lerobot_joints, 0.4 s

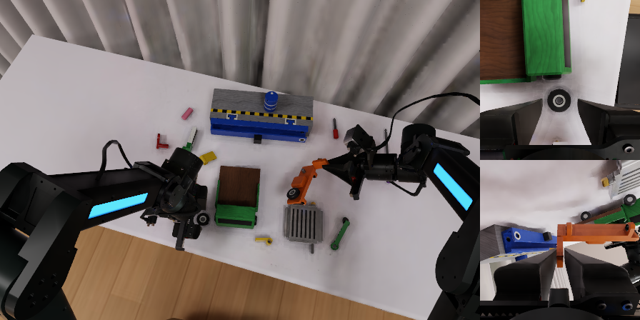R joints -6 140 97 -47 -57 -71, 456 -141 86, 8 85 -53, -93 25 27, 8. L joints -16 114 52 -22 14 -110, 293 126 21, 1 -26 -97, -100 -6 1, 43. Camera 149 6 763, 38 7 -92, 20 -98 0
{"right_j1.pos": -5.9, "right_j2.pos": 140.1, "right_j3.pos": 97.3, "right_j4.pos": -46.8, "right_j5.pos": -57.1, "right_j6.pos": -71.4, "right_grip.pos": 10, "left_j1.pos": -16.2, "left_j2.pos": 114.2, "left_j3.pos": 51.8, "left_j4.pos": -22.4, "left_j5.pos": 13.6, "left_j6.pos": -109.5, "left_grip.pos": 51}

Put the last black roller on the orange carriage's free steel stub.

{"right_j1.pos": -5.9, "right_j2.pos": 140.1, "right_j3.pos": 97.3, "right_j4.pos": -46.8, "right_j5.pos": -57.1, "right_j6.pos": -71.4, "right_grip.pos": 0, "left_j1.pos": -16.5, "left_j2.pos": 115.2, "left_j3.pos": 51.5, "left_j4.pos": -20.9, "left_j5.pos": 13.6, "left_j6.pos": -109.9, "left_grip.pos": 0}
